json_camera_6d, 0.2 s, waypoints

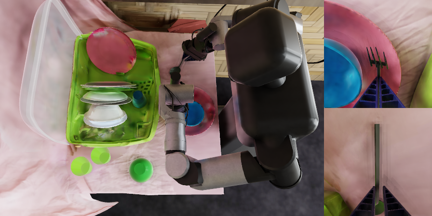R 109 -236 1360, -40 14 91, 84 45 30, 14. L 46 17 1263, 0 29 96, -100 5 -2, 4. Camera 1261, 0 -28 -96
{"right": {"position": [0.109, -0.236, 1.360], "rotation": [0.363, -0.884, 0.295, 0.842, 0.447, 0.303], "gripper": 0.014}, "left": {"position": [0.046, 0.017, 1.263], "rotation": [0.055, 0.956, -0.287, -0.998, 0.052, -0.018], "gripper": 0.004}}

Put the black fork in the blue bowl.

{"right": {"position": [0.105, -0.233, 1.369], "rotation": [0.362, -0.884, 0.297, 0.843, 0.446, 0.301], "gripper": 0.014}, "left": {"position": [0.048, 0.018, 1.269], "rotation": [0.054, 0.956, -0.287, -0.999, 0.053, -0.011], "gripper": 0.018}}
